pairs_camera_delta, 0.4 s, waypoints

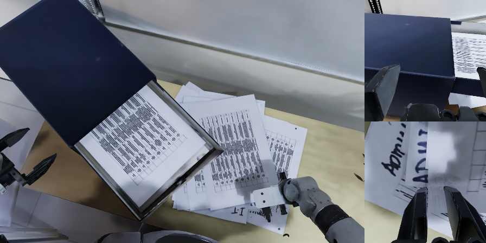R 256 211 903, -15 30 94, -20 -94 27, 18. L -302 48 660, 64 -60 47, 75 63 -22, 81. Camera 957, 0 -31 -95

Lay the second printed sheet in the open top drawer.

R: position x=+3 y=+4 z=+11 rotation rx=-1.0 ry=+0.6 rz=+0.6 grip=-2 | L: position x=+0 y=+0 z=+0 rotation rx=-0.1 ry=+0.0 rz=+0.0 grip=+1
